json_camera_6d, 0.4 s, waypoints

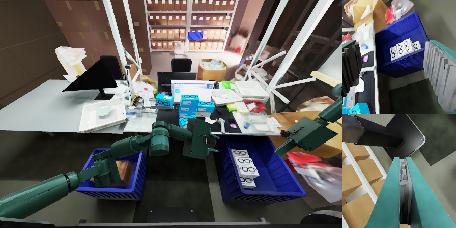R 461 161 494, -42 78 46, 56 -18 81, 0. L 202 136 533, 81 31 50, -20 94 -27, 52. Base. Camera 1069, 0 -72 -70
{"right": {"position": [0.461, 0.161, 0.494], "rotation": [-0.709, -0.604, 0.363, 0.563, -0.175, 0.808], "gripper": 0.000}, "left": {"position": [0.202, 0.136, 0.533], "rotation": [0.557, -0.121, -0.822, -0.198, 0.942, -0.273], "gripper": 0.052}, "base": [0.000, 0.000, 0.000]}

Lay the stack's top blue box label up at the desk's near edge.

{"right": {"position": [0.461, 0.161, 0.494], "rotation": [-0.709, -0.604, 0.363, 0.563, -0.175, 0.808], "gripper": 0.000}, "left": {"position": [0.200, 0.138, 0.539], "rotation": [0.557, -0.121, -0.822, -0.198, 0.942, -0.273], "gripper": 0.050}, "base": [0.000, 0.000, -0.001]}
